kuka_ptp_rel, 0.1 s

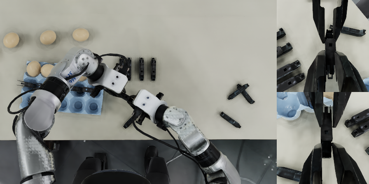R joints -26 -39 26 -26 28 49 27, 267 -30 42, 40 71 -58, 87 -50 0, 13. L joints -91 34 -98 51 -55 -21 -76, 285 0 63, -36 -62 -70, -87 50 1, 13. Camera 152 -2 864, 17 -6 -98, 0 -100 6

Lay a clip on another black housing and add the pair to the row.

R: GRIP(0.0)
L: PTP_REL {A1 0.40, A2 -0.45, A3 0.05, A4 0.99, A5 0.05, A6 -0.54, A7 -0.27}
L: GRIP(0.0)
